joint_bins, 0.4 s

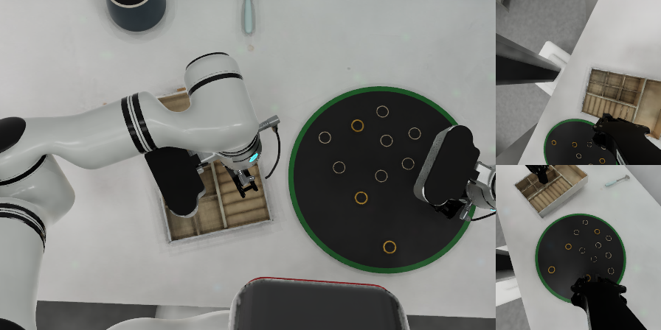R joints 44 70 12 97 56 -33 -177, 280 -212 38, 16 17 -97, 92 -38 8, 25. L joints -53 -107 -54 -86 -55 91 -8, 259 79 80, -5 -13 -99, 84 54 -11, 1. Camera 76 50 1067, 20 2 -98, 10 -99 0

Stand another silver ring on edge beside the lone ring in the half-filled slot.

158 138 116 90 198 113 78 98 111 121 146 135 147 129 134 0
